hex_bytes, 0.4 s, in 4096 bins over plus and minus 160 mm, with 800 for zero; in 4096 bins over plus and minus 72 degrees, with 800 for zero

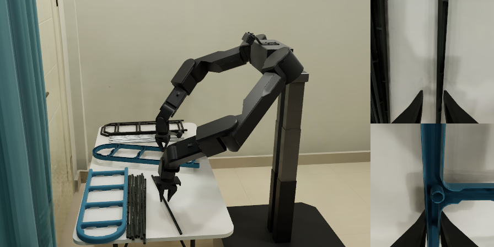R -115 883 2021, 2 100 -3, -19 -3 -98, 16. L -85 885 1512, -14 99 -3, 95 14 27, 28. Camera 917, 0 34 94, 100 0 0

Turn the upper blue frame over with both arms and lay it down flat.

7EC8058868007FF804FFF7D489387280D7FB7FFB7F
